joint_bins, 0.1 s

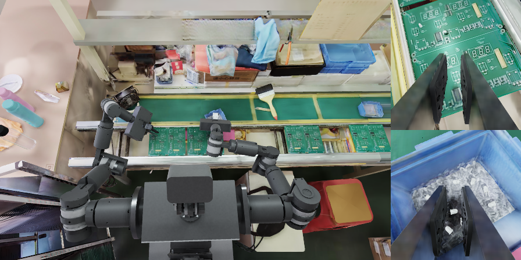R joints 148 -93 11 84 18 -95 -97, 492 -142 149, 61 -7 -79, -10 -100 2, 12. L joints -124 -93 108 -91 -50 112 67, 406 182 175, -16 -59 -79, -95 32 -5, 11. Camera -28 -3 1302, 37 -3 -93, -2 -100 2

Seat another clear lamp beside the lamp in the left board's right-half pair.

128 128 128 127 128 129 128 36 128 128 128 128 128 128 128 30
